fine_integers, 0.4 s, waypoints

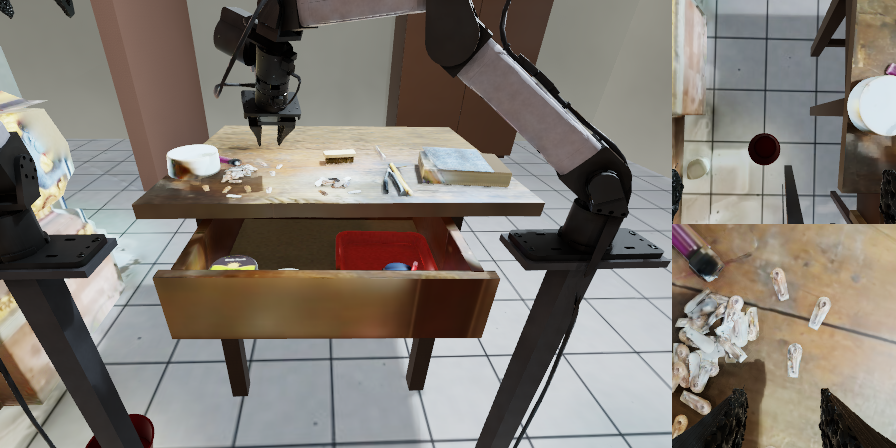R 286 91 82, 42 16 -89, 24 -97 -6, 38. L 270 442 299, 44 -1 -90, -1 -100 1, 94. Camera -411 -3 286, 86 -6 -50, -5 -100 2
28574,9060,8174,-29276,-3400,-6818,3783,26951,44195,29878,30505,-87,7064,9400

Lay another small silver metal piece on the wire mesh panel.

28549,8305,7121,-29914,-3308,-6960,3758,26944,44179,29890,30495,-88,7069,9400
